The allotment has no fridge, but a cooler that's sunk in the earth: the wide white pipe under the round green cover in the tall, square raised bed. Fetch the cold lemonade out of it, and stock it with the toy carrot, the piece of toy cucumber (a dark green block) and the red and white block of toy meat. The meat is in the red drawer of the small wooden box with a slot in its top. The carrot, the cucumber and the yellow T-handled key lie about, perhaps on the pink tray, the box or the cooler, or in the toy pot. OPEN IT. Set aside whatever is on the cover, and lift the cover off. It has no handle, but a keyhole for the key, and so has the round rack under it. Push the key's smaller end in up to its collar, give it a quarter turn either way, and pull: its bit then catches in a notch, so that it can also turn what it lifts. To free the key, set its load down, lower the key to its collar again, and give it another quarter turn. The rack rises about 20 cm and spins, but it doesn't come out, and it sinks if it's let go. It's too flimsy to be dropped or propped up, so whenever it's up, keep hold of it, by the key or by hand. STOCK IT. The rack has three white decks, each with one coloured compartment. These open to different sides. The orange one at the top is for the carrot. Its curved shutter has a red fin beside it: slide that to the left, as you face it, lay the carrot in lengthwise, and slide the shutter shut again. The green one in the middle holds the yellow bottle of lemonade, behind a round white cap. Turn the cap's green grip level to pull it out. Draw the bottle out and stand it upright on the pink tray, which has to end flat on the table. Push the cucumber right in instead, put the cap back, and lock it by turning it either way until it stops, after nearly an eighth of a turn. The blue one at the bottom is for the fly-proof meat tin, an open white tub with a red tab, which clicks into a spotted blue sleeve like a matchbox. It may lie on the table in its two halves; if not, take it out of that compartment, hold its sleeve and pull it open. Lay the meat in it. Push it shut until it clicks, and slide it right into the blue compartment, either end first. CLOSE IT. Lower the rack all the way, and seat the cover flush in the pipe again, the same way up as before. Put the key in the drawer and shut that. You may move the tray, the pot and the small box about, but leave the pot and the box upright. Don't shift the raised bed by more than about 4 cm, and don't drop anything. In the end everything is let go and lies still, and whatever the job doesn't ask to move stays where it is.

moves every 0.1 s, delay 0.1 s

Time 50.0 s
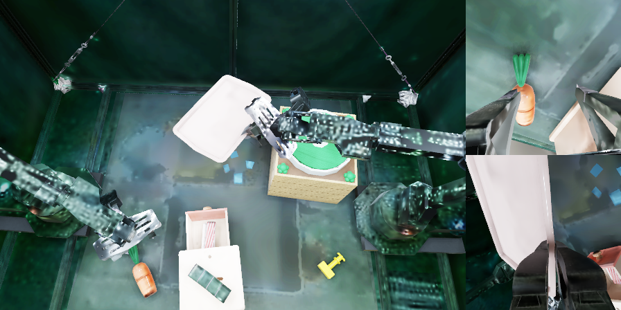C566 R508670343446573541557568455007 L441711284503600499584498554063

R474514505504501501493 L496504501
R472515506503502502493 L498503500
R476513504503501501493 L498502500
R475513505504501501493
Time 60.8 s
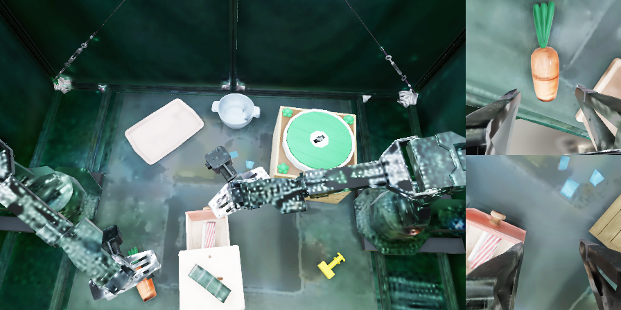C566 R504696313484593532579493561062 L442712262501600500589499546063

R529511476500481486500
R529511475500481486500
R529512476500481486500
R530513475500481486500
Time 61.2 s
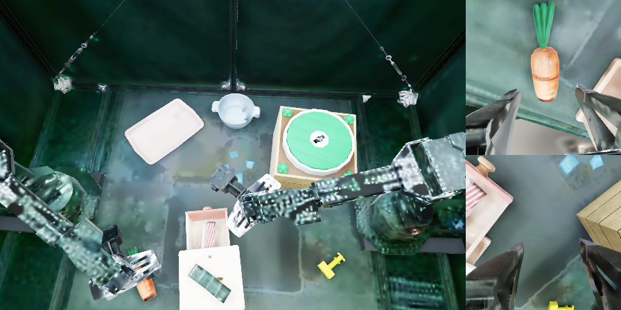C566 R513697305491595529561483577062 L442712262501600500589499546063

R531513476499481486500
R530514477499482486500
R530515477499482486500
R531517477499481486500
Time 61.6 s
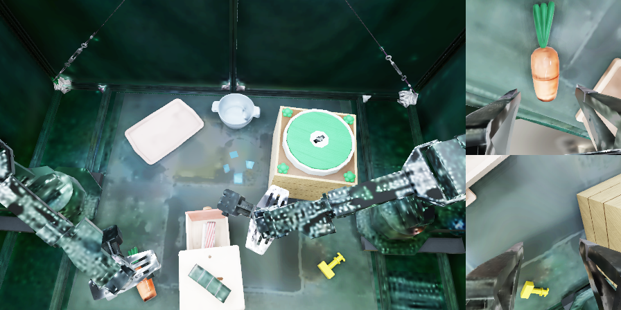C566 R523699297498597526538477590062 L442712262501600500589499546063

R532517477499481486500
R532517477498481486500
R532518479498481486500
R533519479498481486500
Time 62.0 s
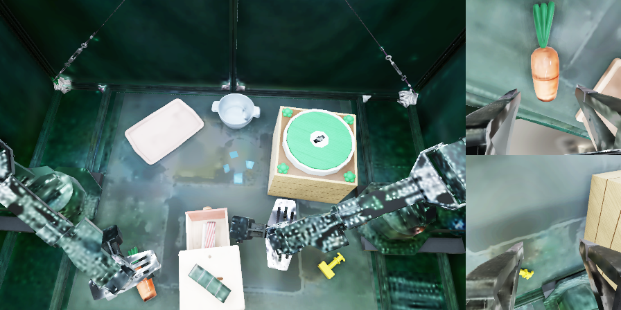C566 R533702290506597523512476596062 L442712262501600500589499546063

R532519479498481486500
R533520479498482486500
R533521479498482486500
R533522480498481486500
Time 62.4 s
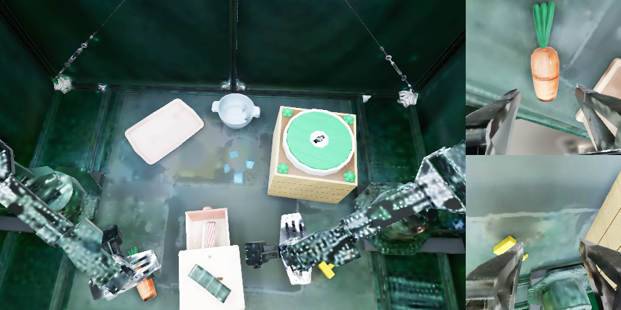C566 R542706282513597521486481597062 L442712262501600500589499546063

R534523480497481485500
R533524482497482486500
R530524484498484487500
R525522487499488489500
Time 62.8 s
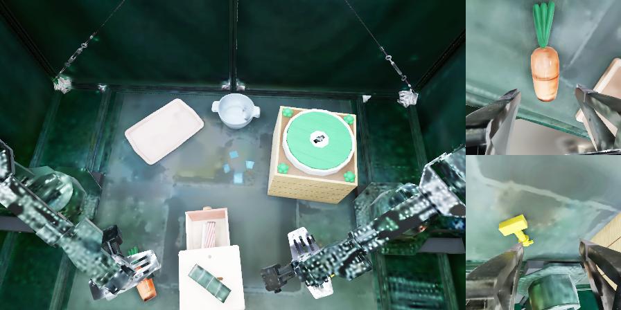C566 R551710276520596520461489592062 L442712262501600500589499546063

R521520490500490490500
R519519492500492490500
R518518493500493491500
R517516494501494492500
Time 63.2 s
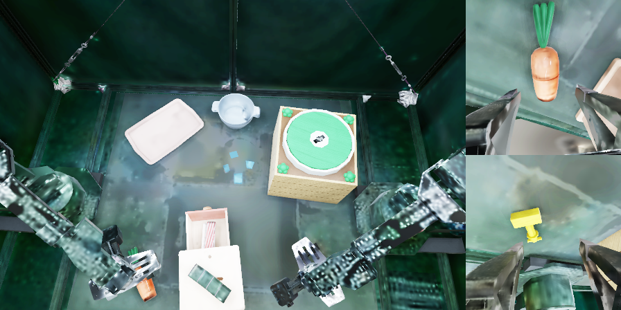C566 R556714272525595519450495586062 L442712262501600500589499546063

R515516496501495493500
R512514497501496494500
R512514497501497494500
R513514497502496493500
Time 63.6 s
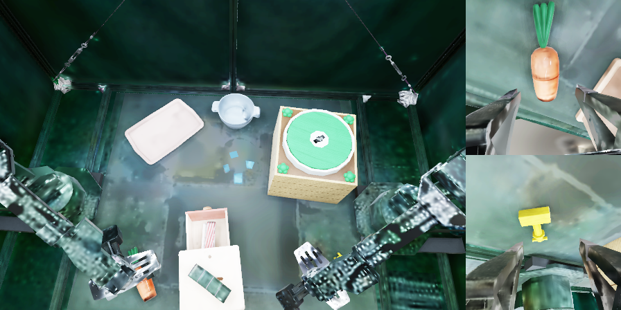C566 R559715270527594519445499583062 L442712262501600500589499546063

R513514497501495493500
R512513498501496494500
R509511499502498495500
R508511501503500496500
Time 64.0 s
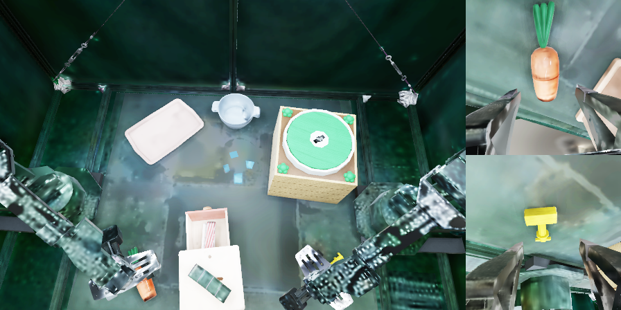C566 R560716269528594519441501581062 L442712262501600500589499546063

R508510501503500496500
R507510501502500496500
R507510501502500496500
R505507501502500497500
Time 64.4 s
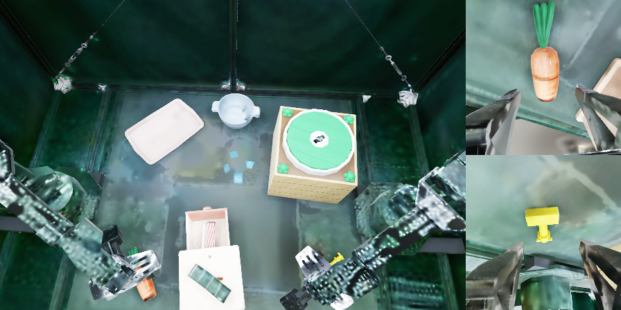C566 R562718269530593520441501581062 L442712262501600500589499546063

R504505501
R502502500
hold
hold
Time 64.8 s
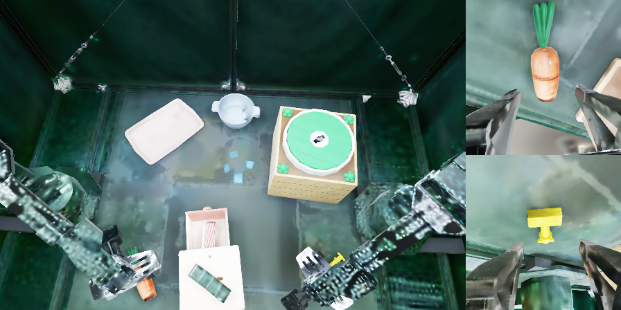C566 R562719269532592521441502581062 L442712262501600500589499546063

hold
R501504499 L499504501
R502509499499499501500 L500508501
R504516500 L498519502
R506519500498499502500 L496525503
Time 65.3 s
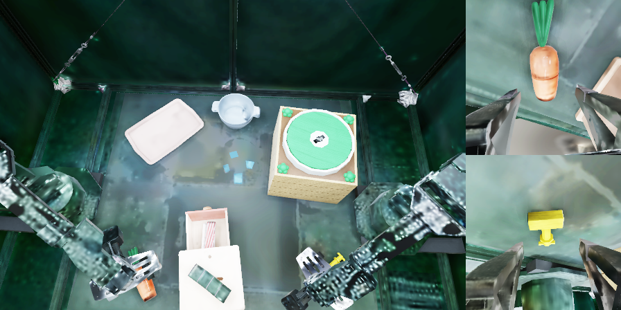C566 R563721269531593521441502581062 L442714262502600500589498546063

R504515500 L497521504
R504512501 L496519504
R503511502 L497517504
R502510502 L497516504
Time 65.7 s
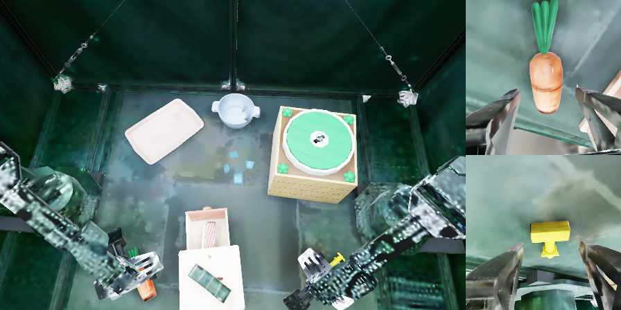C566 R564726269530593520440502580062 L442720262502600500589498546063

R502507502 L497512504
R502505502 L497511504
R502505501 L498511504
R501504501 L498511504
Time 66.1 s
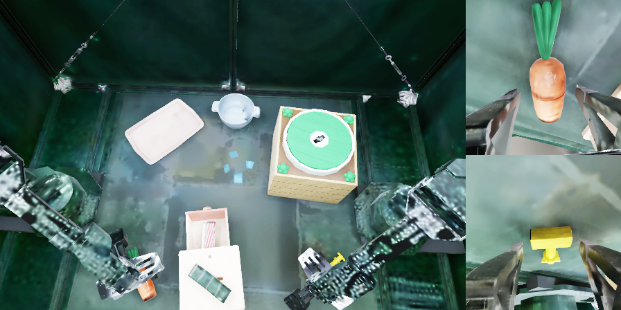C566 R565728269529593520440502580062 L442724262502600499589498546063

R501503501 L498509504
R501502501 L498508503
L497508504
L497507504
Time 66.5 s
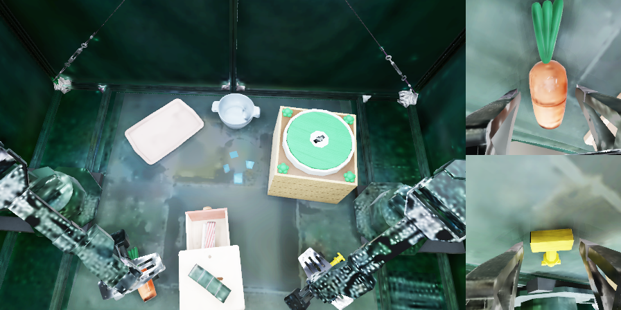C566 R565729270529593520440502580062 L442726262502600499589498546063

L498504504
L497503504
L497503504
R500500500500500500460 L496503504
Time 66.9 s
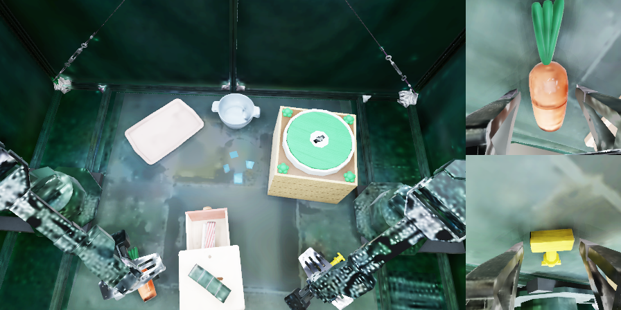C566 R566730270530593520440502580062 L442727263502600500589498546063

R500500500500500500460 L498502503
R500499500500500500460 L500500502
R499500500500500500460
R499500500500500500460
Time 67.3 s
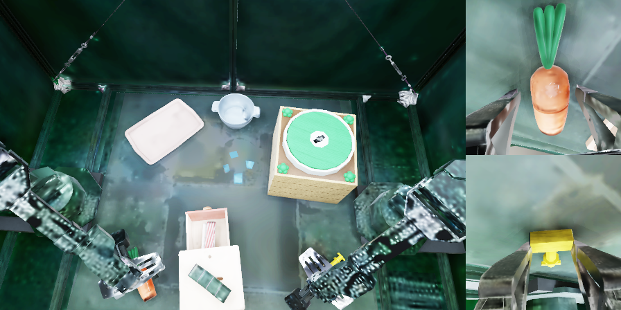C566 R566730270530593520440502580043 L441727263501600500589499546063

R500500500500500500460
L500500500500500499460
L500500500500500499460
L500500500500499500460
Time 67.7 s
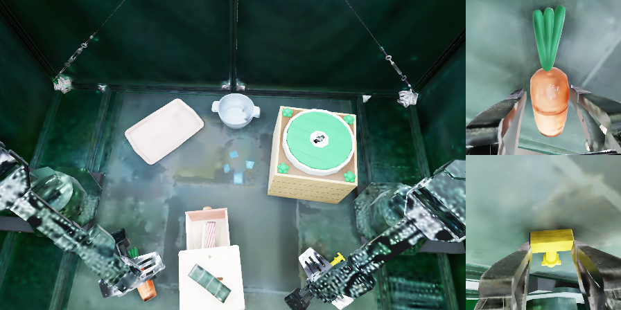C566 R566730270530593520440502580043 L441728264501600500589499546043

L500499498500500500464
L500499500500499500464
L500500499500499500465
hold
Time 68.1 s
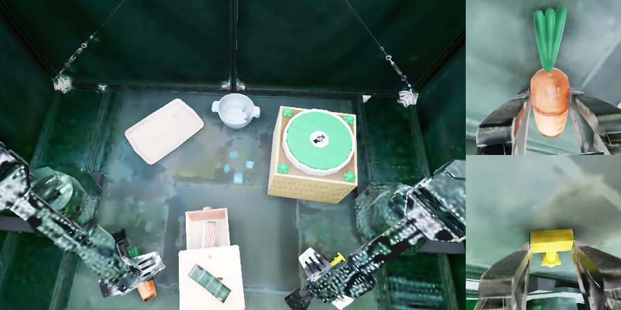C566 R566730270530593520440502580043 L441728264501600500589499546036

hold
hold
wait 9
R499495500 L501495500
R500492500 L501489500
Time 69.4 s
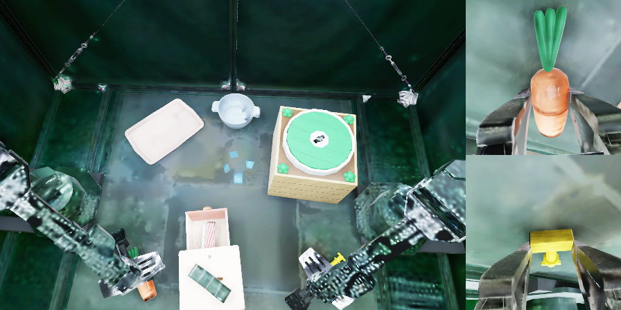C566 R566730270530593520440502580043 L441728264501600501589499546036

R499483500 L501477500
R498476499 L502465499
R497478497 L501459507499497499490
R496482497 L502457512498495498490
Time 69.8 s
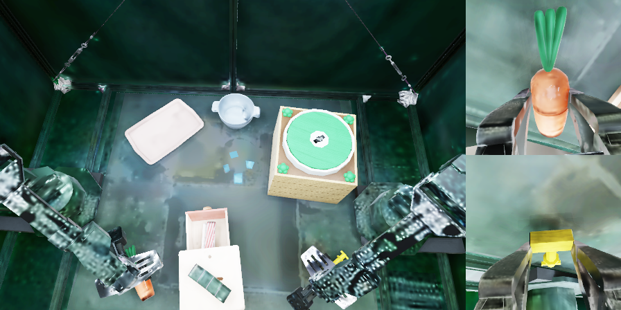C566 R566725270531593521440502580043 L441721264500600501589499547036

R496488497 L503465514498494498490
R497492497 L504469520499492499490
R496495497 L504469524499490499490
R497497497 L505466528499488499490
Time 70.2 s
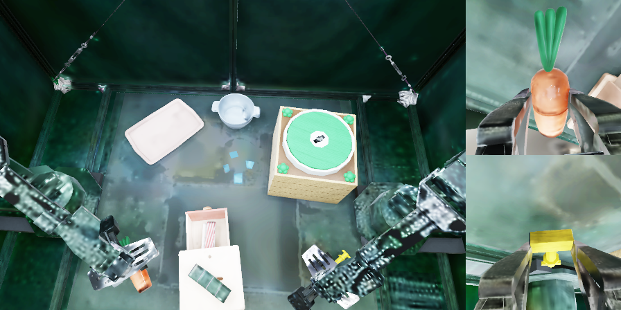C566 R566722270531593521440501580043 L441710269501600501585499553036

R496497497 L505475520499491499490
R496497497 L506478522500490499490
R497498498 L508476526500488499490
R498498499 L509472533499486498490
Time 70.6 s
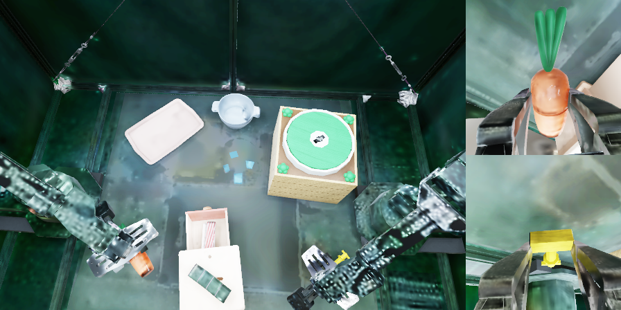C566 R566721270530593521440501580043 L442701277500600501578499563036

R499499499 L507480524499491498490
L509483525500490499490
L513483528500488499490
L515481536500485499490
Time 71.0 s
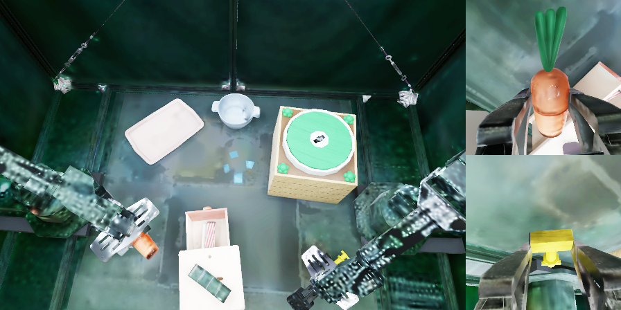C566 R566721270529593520440501580043 L445695286501600501569499572036

L519484538500484498490
L521487537500484498490
L521490535500485499490
L522497535500485500490
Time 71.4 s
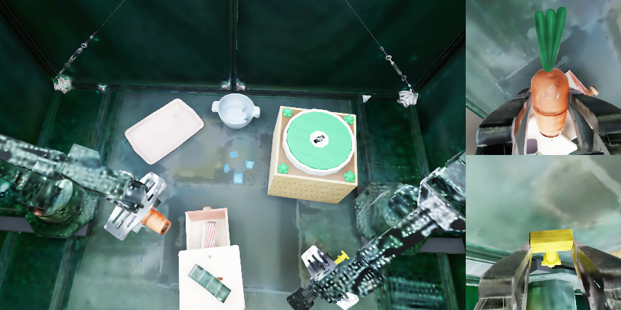C566 R565721270529593520440501580043 L452690298502600501554498584035

L524502535500485500490
L527503536500484500490
L528506533500485499490
L529510532500486499490
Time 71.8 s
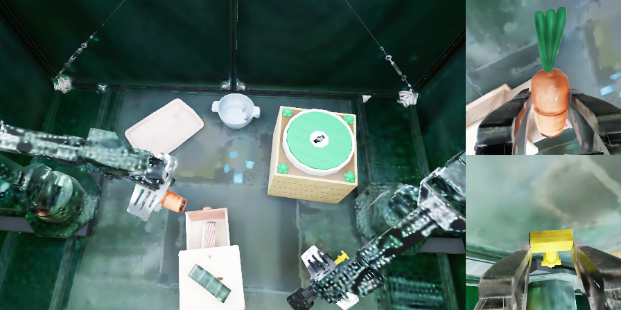C566 R565721270529593520440502580043 L460691309500600501538499592035

L529512531500487499490
L521507522500491499490
L521509521500491499490
L524513522500490499490
